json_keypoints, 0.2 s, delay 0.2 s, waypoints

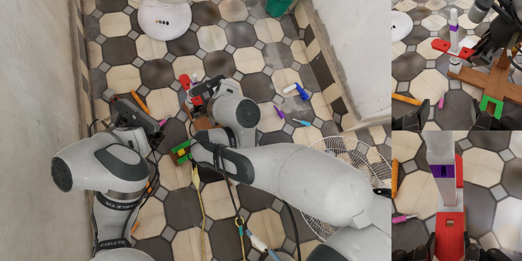R 646 -47 152, 47 15 -87, 31 -95 1, 40. L 563 133 271, 45 -51 -73, -75 -66 0, 60. Camera 308 115 1003, 27 -14 -95, -21 -97 8
{"right": {"points": [588.6, -64.8, 255.9, 636.2, -18.1, 151.7, 654.9, -75.5, 152.0]}, "left": {"points": [509.3, 194.5, 358.7, 532.8, 106.8, 270.7, 592.9, 159.1, 270.7]}}

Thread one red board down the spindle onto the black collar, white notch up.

{"right": {"points": [589.8, -65.0, 244.0, 643.6, -37.1, 139.9, 650.1, -56.9, 140.0]}, "left": {"points": [509.0, 194.6, 358.4, 532.5, 106.8, 270.5, 593.2, 159.2, 270.9]}}
